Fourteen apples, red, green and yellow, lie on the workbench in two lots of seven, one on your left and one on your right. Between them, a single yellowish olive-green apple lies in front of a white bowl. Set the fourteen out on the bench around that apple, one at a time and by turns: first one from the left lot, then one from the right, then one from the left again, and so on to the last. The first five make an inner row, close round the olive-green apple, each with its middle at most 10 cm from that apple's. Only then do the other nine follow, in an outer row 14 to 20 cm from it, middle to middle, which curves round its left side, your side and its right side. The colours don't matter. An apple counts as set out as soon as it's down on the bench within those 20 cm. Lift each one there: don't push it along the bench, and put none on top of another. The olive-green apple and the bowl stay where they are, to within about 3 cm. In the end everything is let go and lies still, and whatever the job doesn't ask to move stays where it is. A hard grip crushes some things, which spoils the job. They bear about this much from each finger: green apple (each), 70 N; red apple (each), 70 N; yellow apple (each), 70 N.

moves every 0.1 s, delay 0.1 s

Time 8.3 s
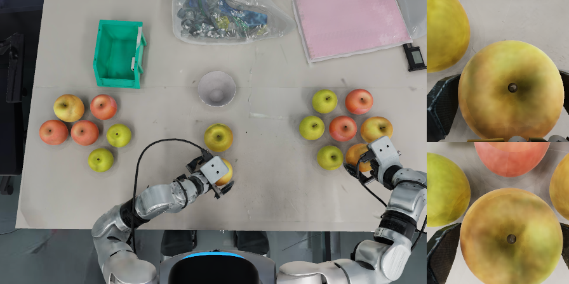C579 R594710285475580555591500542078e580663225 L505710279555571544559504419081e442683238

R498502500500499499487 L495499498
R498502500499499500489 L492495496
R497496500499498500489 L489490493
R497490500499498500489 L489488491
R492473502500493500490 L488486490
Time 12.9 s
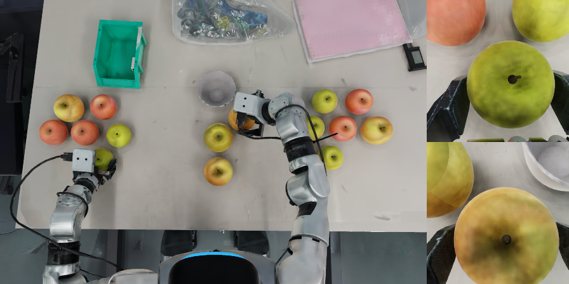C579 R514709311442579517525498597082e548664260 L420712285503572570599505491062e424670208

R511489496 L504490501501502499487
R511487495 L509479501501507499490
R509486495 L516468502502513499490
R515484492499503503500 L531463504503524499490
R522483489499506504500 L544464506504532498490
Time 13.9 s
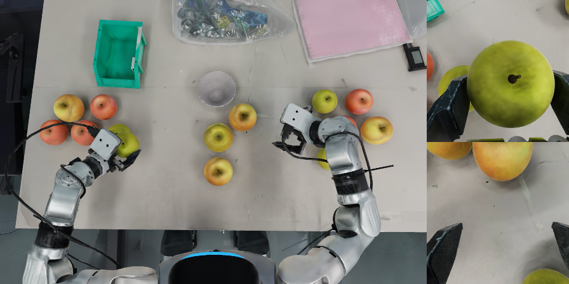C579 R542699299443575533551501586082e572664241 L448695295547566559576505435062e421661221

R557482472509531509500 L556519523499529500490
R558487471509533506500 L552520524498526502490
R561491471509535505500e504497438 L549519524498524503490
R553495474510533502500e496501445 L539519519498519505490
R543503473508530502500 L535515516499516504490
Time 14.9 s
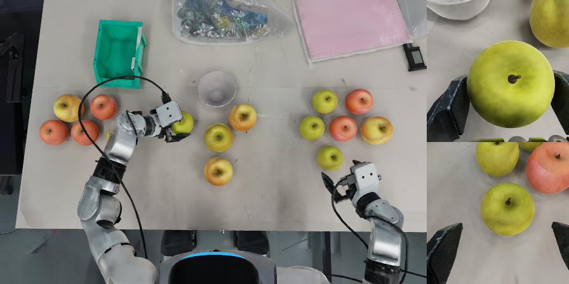C579 R577700277478561576596500528082e576667199 L480707310567570526535502406062e439669250

R505502494 L507492504502503499490
R504503494 L508491504503503499490
R504503494 L508491503503503499490
R503502496 L506493502502502499490
R502501497 L505495501
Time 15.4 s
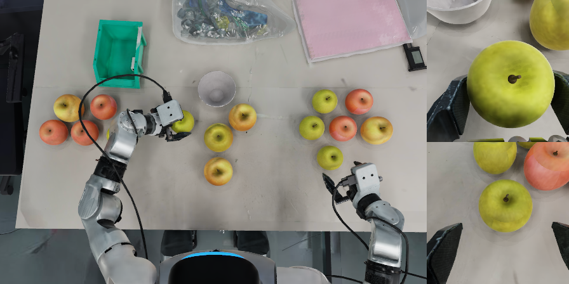C579 R578701276479562576596500526082e576667199 L481706310567569526533503406062e440668251

R501500499 L503496501
L502498500
L502499500
hold
hold
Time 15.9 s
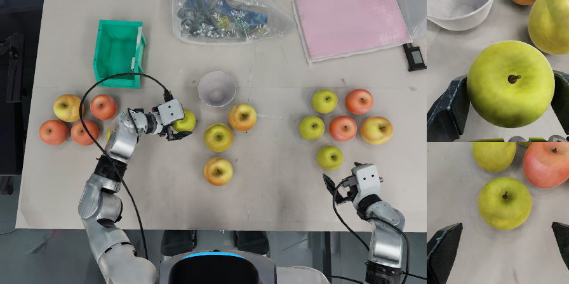C579 R578701276480563575597500526082e576667199 L482705310568569526532504405062e440668252

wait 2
R499504504 L504502502500501501490
R497508508 L508504504500503501490
R494517516 L510510508499504503490
R492523521 L510517509499504504490
R492525520 L505520507499503504490
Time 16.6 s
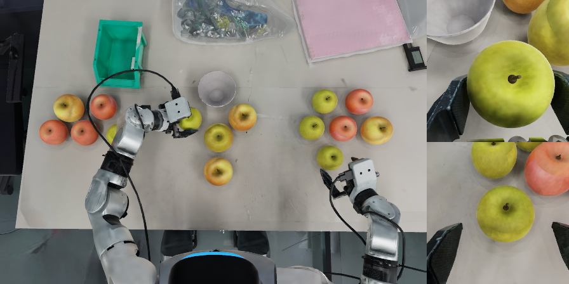C579 R577703280479561576597501526082e576669202 L487706312569568523528504404062e444668254

R493526516 L500521504499502504490
R495520511 L496516502500501503490
R497514507 L496512501
R498508502499499499468 L496508500500500502521
R499504500500499499468 L497507500500500502521
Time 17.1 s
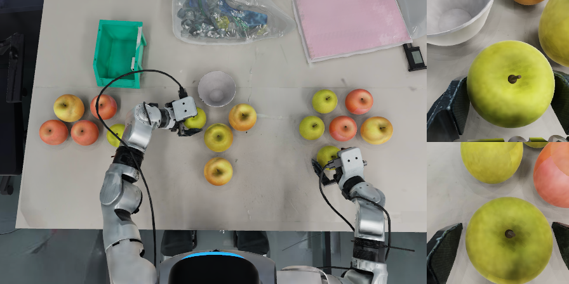C579 R574710287479562575597501526076e575673209 L489712314569570521525504403065e450668257

R499502500500499499480 L497505500500500502515
R498501500500499500487 L497505499
R498498500500499500487 L493500497
R498495500500499500487 L489495496
R495487500500498500490 L481486493499499501500
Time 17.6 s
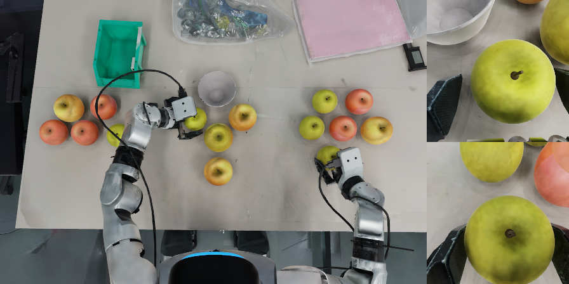C579 R574711287479562575597501526064e575673209 L488711314568570521525505403082e449668256

R492480500501496500490 L475481490498496499500
R480476501502491500490 L472480487500485496500
R471477502502486501490 L472483485501474493500
R458481502502482501490 L470482483503462492500
R451485503502479502490 L467477484506454491500
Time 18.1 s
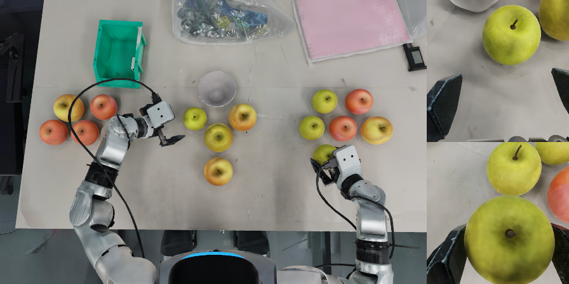C579 R568704286472563573593499537064e577670210 L473705309563568537547504412082e435669246

R444489503501478502490 L464476482506451493500
R444493503501479501490 L461474483507451496500e499528455
R443498502500480501490 L458477484506452499500e513534465
R443502501500480501490 L453483482505452501500
R448506500499482501490 L448495480501453503500
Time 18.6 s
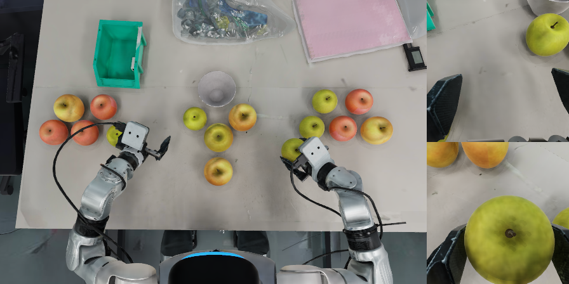C579 R544700289449560562577500564064e577670217 L456697301526559576594502466082e432679226

R453509499499484500490 L450504478498454503500
R462510498499488499490 L454514481494457503500
R470510498499491499490 L461521483491461502500e522513499
R480507499500494499490 L472519487491472501500e509505499
R486504501500495499490 L483518490492481500500
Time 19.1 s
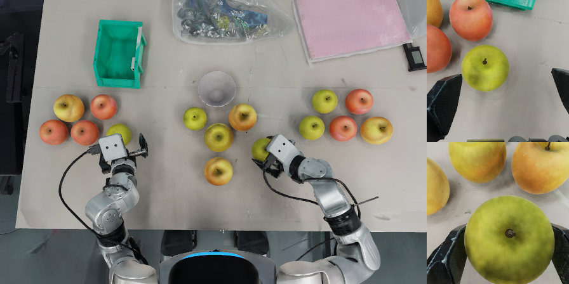C579 R526703288438561549563502578064e574674226 L437698293473560575595504530082e445690224

R493501501 L494514493494492499500
R495500501 L499510495496497500500
R497498501 L501508496497500501500
R497497502 L501507496497500501500
R497497502 L501507496497501501500
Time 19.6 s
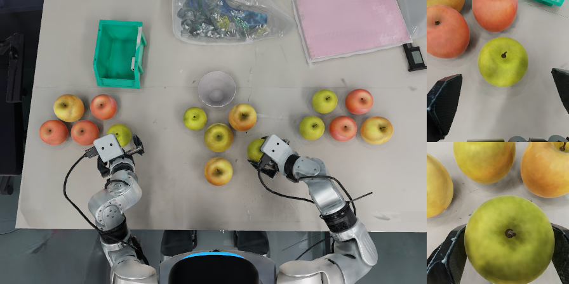C579 R524704288437562547561502579064e573674228 L434700292465563570591504541082e446691224

R497497502 L501507496497501501500
R498498501 L501506496497501501500
R498498501 L500504497
R499498501 L500503498
hold
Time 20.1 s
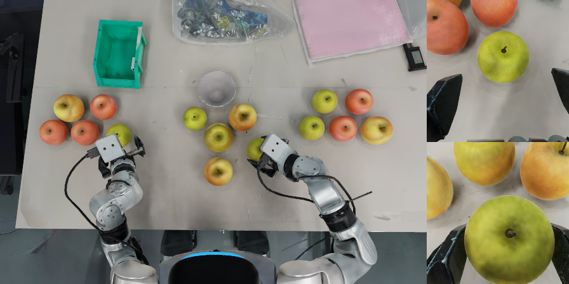C579 R524704289437562548561501579064e573674228 L434701291466564568591506541082e446691224

hold
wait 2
R493503500500499500490 L498503504
R487505500500497500490 L497507507
R484513500500496499490 L493514515
R486520500499497498490 L491519521
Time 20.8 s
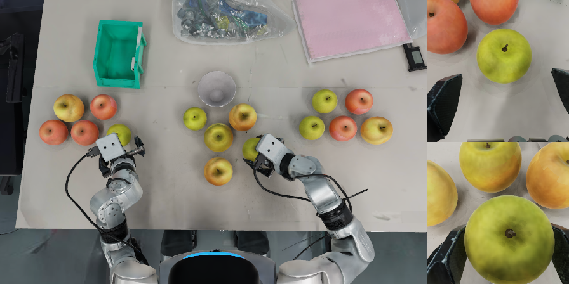C579 R520704289435561546559501581064e572675229 L434704292466565568591506540082e446691224

R491520500 L489520522
R496516499 L490518521
R500509500500500499520 L492511516
R500506499500500500520 L494506511
R501504499499500500514 L497501506502499501466
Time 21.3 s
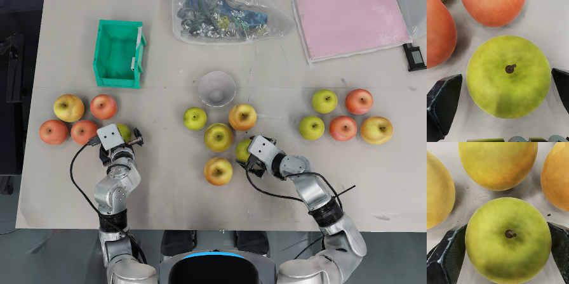C579 R517710289435561545557500582074e570677230 L430712300466566567591506540082e444689226

R501505498 L499497503502499501466
R505500496 L500495502502499500479
R509496494 L500496502501500500487
R518486489499502500500 L501491502502501500487
R523479486499503501500 L501487502502501500487
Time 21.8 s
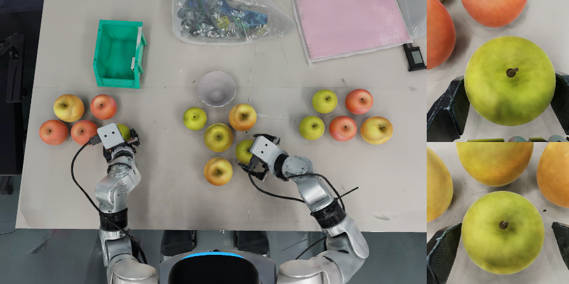C579 R520709288436562546557499582082e571677228 L430713300465566567591507540062e443689226

R530475488500519503500 L508478502503509500490
R534474494501534504500 L514471503505517500490
R536478501501544503500 L528471502506529500490
R538481507500546500500 L539477500506537499490
R539492509497545499500 L549482496504542499490
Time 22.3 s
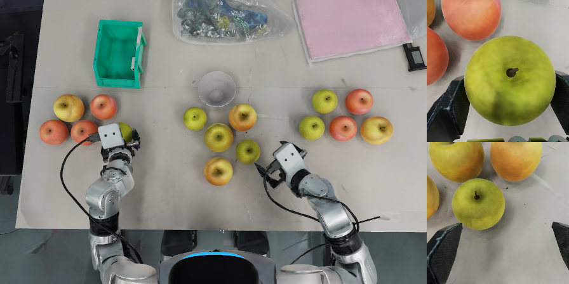C579 R534699287458558569585500552082e572678218 L435706300481564575598508518062e438685225

R539501507495543498500 L556484495503545498490
R540508509495543498500 L558488492502546498490
R537512510494542499500e458519521 L555491490502545499490
R537513511494545498500e457513523 L556495488502545498490
R530515511494546500500 L553498488502544499490
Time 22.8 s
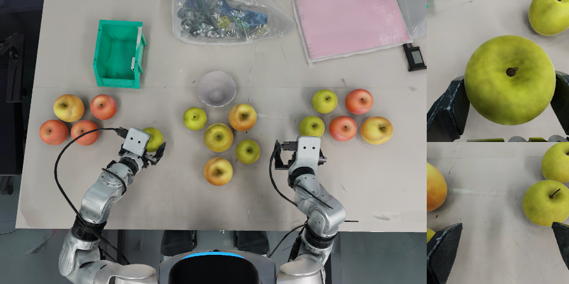C579 R552697294513559580599501484082e553690225 L460703297535564568587504451062e428675224

R521512508495542500500 L543502489502537500490
R520509505496538498500 L534504490502531501490
R510505502497525497500 L522503494502521500490
R503503502498516497500 L514500499502513500490
R498501502498506498500 L506497503502506500490
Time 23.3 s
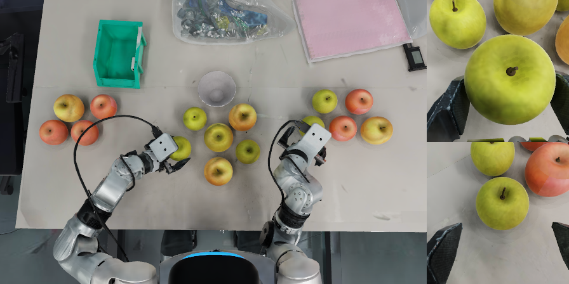C579 R563701297553563557574500432082e538691233 L478706292564565542554502416062e427672231

R494500503e502499501 L503494505503502499490
R493500503499497499500e504500500 L500493506503500499490
R490501503500495500500 L500492507504499499490
R488501503500495500500 L500492507503499499490
R488501503500495500500 L500491507504499499490
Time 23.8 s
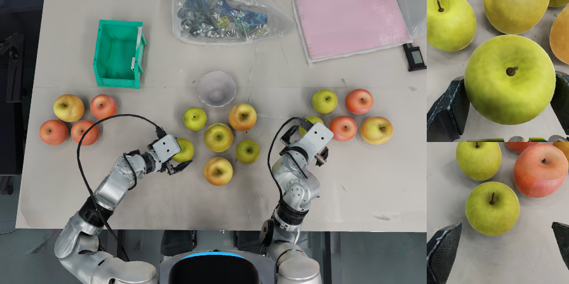C579 R564701297558562553569498427082e538691234 L480707291565565539550502413062e428672231

R492500503500496500500 L500492506503500499490
R495500501 L500494504
R498500500 L500496503
L499498502
L499499501
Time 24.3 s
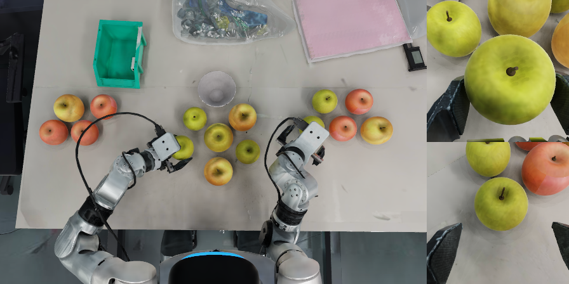C579 R562701298556563555571498430082e538691234 L480705292566564541550504414062e428672232

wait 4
R502504504 L505504497500505501490
R504507508 L510508495500510501490
R509515515 L513518493499514501490
R514521519 L514526491498514501490
R516521520 L509524494499510501490
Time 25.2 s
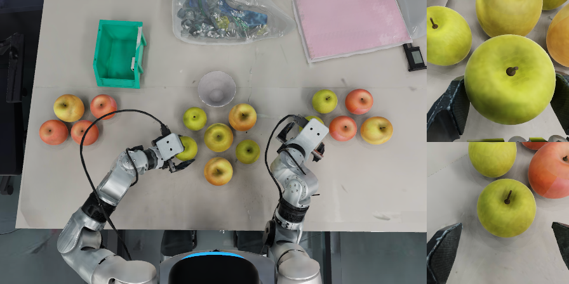C579 R563704301554563555572498431082e540691234 L483707292570564534540504409062e429672234

R514519518 L505518496499505501490
R511513512 L502510497500502500521
R509508508 L502506497500501500521
R506501504501501499468 L502504497499501500515
R504498502501501499468 L501505497
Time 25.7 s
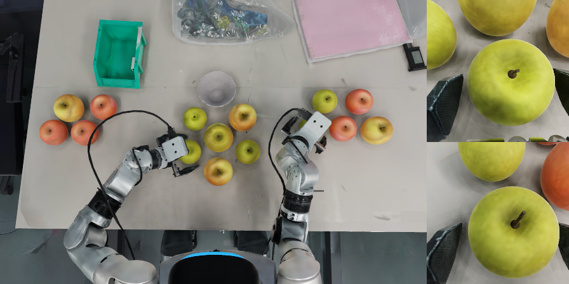C579 R567712306554564555572498431076e544689236 L485712291571564530534506406081e431674234

R503497501501501499480 L496500494
R503497501501501499488 L492495493
R502491502501500499488 L479486491499497500500
R502486502501500499488 L473479489498494499500
R497479507503489498490 L458479495498477499500
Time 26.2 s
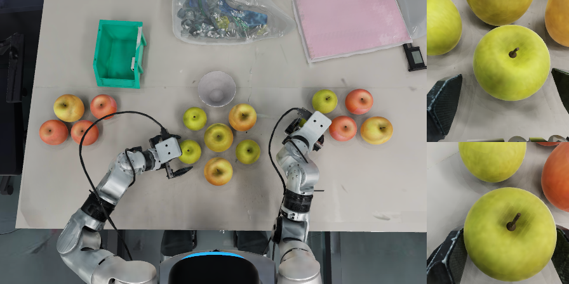C579 R567711307554564555573497432064e545689236 L479710289569565531536506407082e428672231

R493476512504479498490 L447482502498461499500
R483478518505465498490 L440484509499450499500
R473485521504456499490 L436485513499446500500
R468490520503452501490 L433488512498445500500
R465493519501452502490 L431490509497444500500
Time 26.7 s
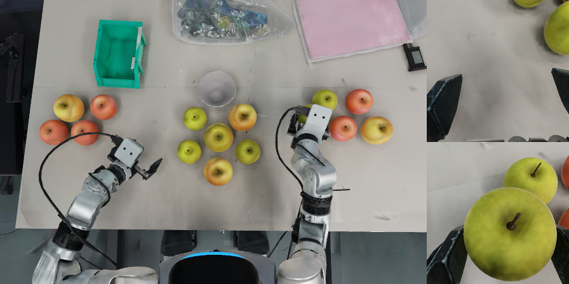C579 R562703313527558576595496469064e556685236 L451704291536567565585505447082e422667218

R465498517500455503490 L430493504496445499500e511524496
R467499516500457503490 L429496501496445499500e514527506
R475501513500464501490 L435500499495450500500
R481502511500469500490 L444503499493456500500
R489502507500479499490 L463507498493469499500
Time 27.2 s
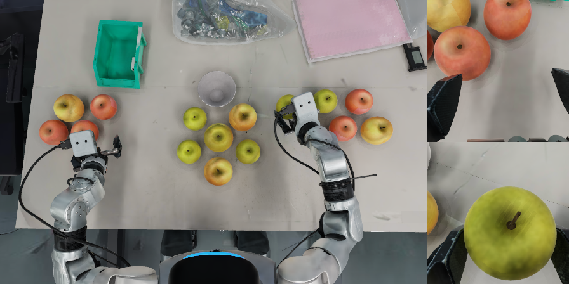C579 R545704318471561574594501535064e567673241 L420699294478567571596505526082e427675219

R496499507502487499490 L476509497494480498500
R502496506502495500490 L489509495495491499500
R504492507503499500490 L496506496497496499500
R504490507504501501490 L501505497
R504489508504501501490 L503504498
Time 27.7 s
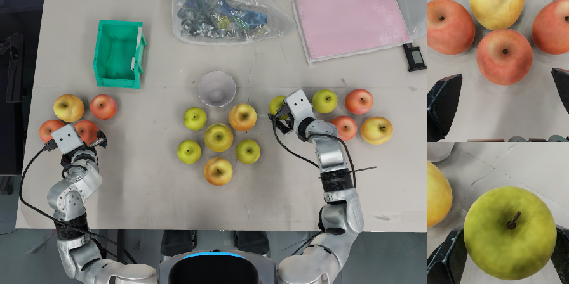C579 R542707318459563566586502551064e567671244 L411700293462570560587506549082e429677224

R505488508504502501490 L503504498
R505489507503502501490 L503504498
R504490506503502501490 L503504498
R503493504 L502503498
R502496503 L501503498
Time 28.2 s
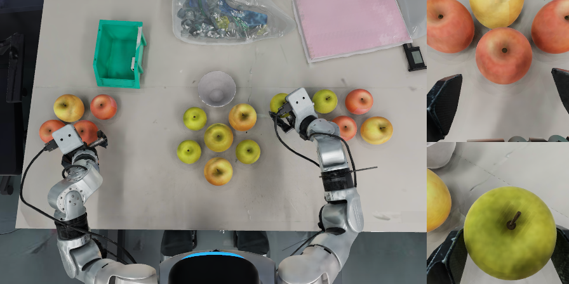C579 R542705320459561568586501551064e567670245 L411700293462571560587505549082e429677224

R501498502 L501501499
hold
hold
hold
hold
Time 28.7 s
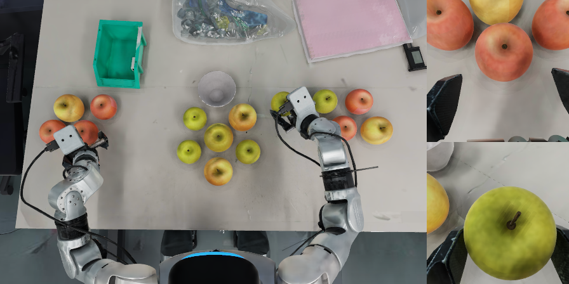C579 R543704320459560569586501550064e566670245 L412701293463571559587506548082e429677224

R496502500500495500490 L498503504
R493503500499490499490 L496507508
R488510500498483498490 L490515515
R484517498497479498490 L486521519
R489522497497484497490 L485523518
R495524495498490497490 L486522516
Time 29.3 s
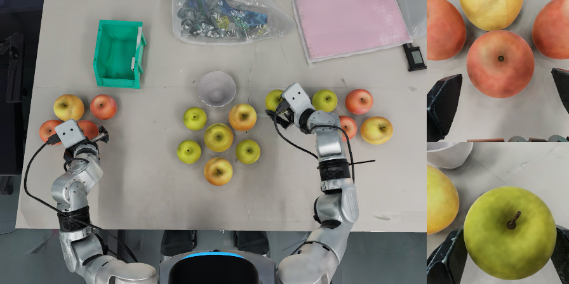C579 R538705321447560560575501566064e563668250 L410706298464572560588505548082e429677227

R498520495498495498490 L489516511
R499513497499497499490 L492511507
R499508499499498500520 L495505503500500501471
R498506499499498500520 L498501501500500501471
R498505498499499499514 L499498501501500501484
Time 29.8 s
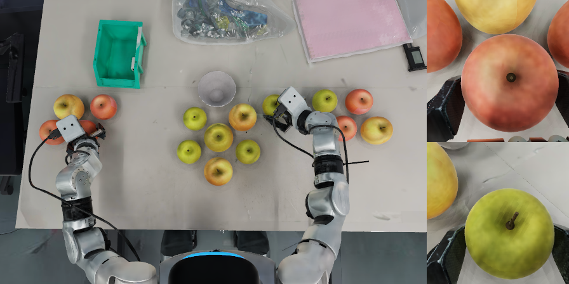C579 R538711321444561556571500570074e559669252 L407712302463572559587505548069e430676231

R499505497 L499498501501500501487
R500503494 L500492501501501501487
R504501492 L501487500501502501487
R510492487 L512479497501514501490
R514485483 L521472494503524501490
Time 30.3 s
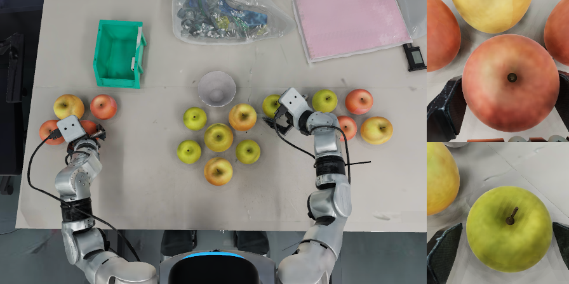C579 R539710319445562555570499571082e561669250 L408711301465572559589506545067e429675229

R516483480500509504500 L538473489503538500490
R514486480503517507500 L553478486504546499490
R513487481507529509500 L562482481503551499490
R517488483509539509500 L566485479503552499490
R520487482510544507500 L567487476503552499490
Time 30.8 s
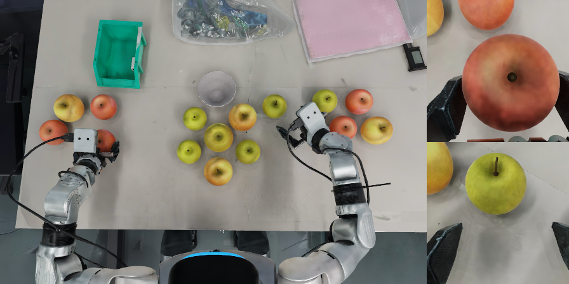C579 R550707311460558571587499550082e571672235 L427704294506573568599505486067e422666219

R523485482511546505500 L566490473504552499490
R526486479509547502500 L564493469504552499490
R530488477507549500500 L562496466504552499490
R536492476504550499500 L558500461503552500490
R541498475502550499500 L556503457502552501490
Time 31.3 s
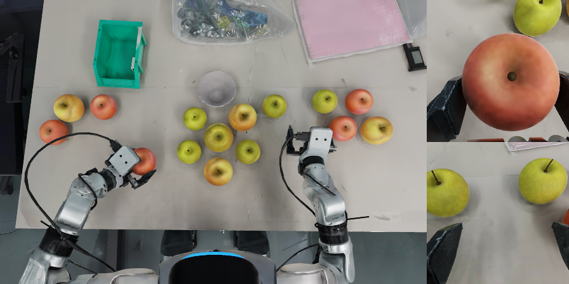C579 R562701303518545587598501479082e565684219 L458701282557570544560502420067e420659216

R543503480499545499500 L547507459501546502490
R541505485498539498500 L540511462500540502490
R532507490497527498500 L526512472500528501490
R520510491496518499500 L517510480500519501490
R509508494497508499500e491503503 L507506490500509501490
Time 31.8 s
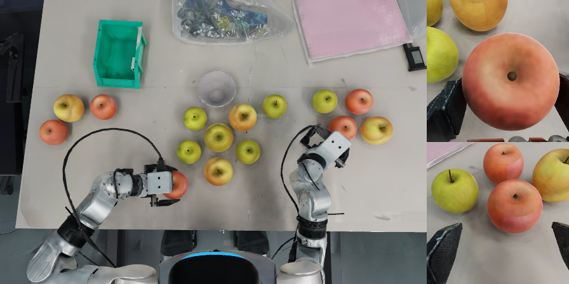C579 R579700297565543563569502428082e553690222 L478703266572570505504504400067e421662222

R501507496497502500500 L503502497501504500490
R498506496497499499500
R495505498497498499500
R494504499
R494504499
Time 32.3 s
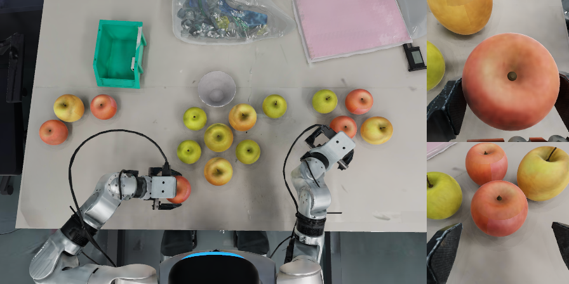C579 R582701296569544557564500423082e552691223 L480704264571570501498504400067e421663223

R495504499
R496503499
R498501499
hold
hold
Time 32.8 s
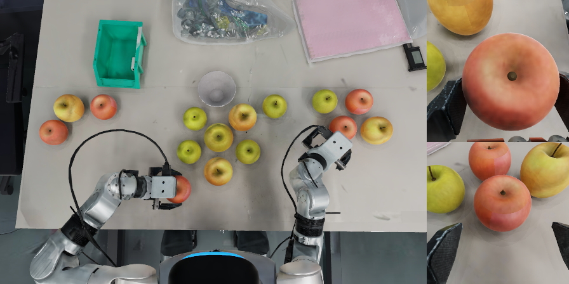C579 R581702296568544558565499424082e552691223 L480704264572570501498504400067e422664223

hold
hold
R503503504 L504505496500504500490
R506505509 L508509491500509501490
R515511517 L510517488500512501490
R521514521 L510523487499513501490
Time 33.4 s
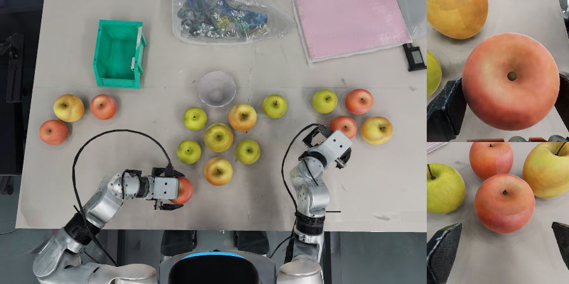C579 R582703298568545558566499425082e552691224 L482706263572570498492505400067e422665224

R523515520 L506521490499508501490
R521513517 L502516494500505502490
R516509511 L500509497500502501516
R512505507 L501506498500501500516
R507500503501501500471 L500504498499500500512
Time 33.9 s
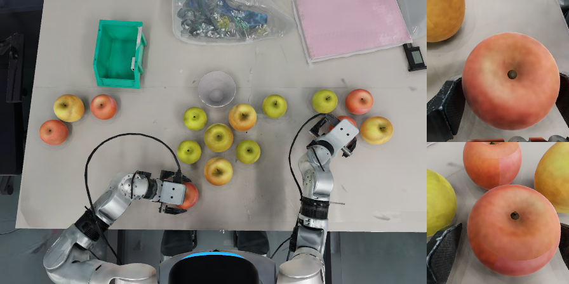C579 R588710305568546558566498425082e554688230 L484712260571570491482505402075e424669225

R505497501501501500471 L500502497
R503496501502501500483 L495497498
R503496501502501499487 L491491499
R501490500502500499487 L483482502
R500483499502498499487 L478476504499499499500
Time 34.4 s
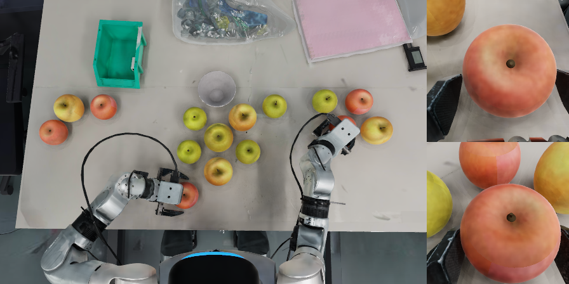C579 R589710305568546558566499425068e555688230 L482711260570571491482505402082e423667224

R485475493504486498490 L467478518499484498500
R472470487506476497490 L458482533500470497500
R449472478508463497490 L457488547501455495500
R432474474509454498490 L459492555502447495500
R424479469508451500490 L461496556502442495500
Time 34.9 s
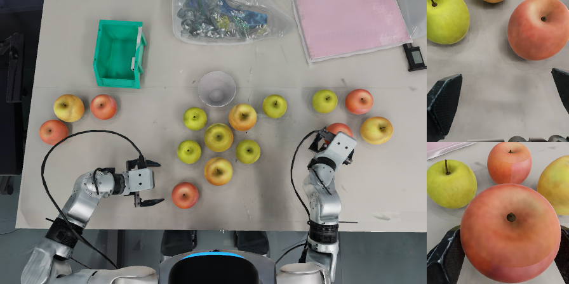C579 R579703297549541577585497448068e560687216 L465705272571569517519504402082e420660219

R422480469507452502490 L461498555502441496500
R423484466505453503490 L460498551502442497500
R426487463504455502490 L460498548502443498500
R429491460503455502490 L459498544501443499500e514534511
R430493457503456501490 L459498540501444499500e521540521
